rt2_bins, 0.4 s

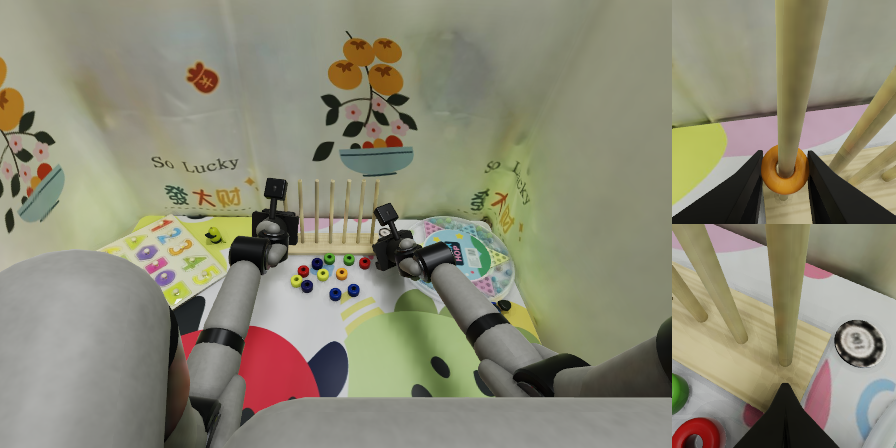R 617 -51 23, 67 36 -65, 47 -88 0, 0. L 641 178 102, 86 -14 -48, -17 -99 -1, 27. Base. Camera 67 60 667, 70 0 -71, 0 -100 1

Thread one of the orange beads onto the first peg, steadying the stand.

0 128 128 128 128 128 128 255 123 128 94 128 131 128 185 128 128 128
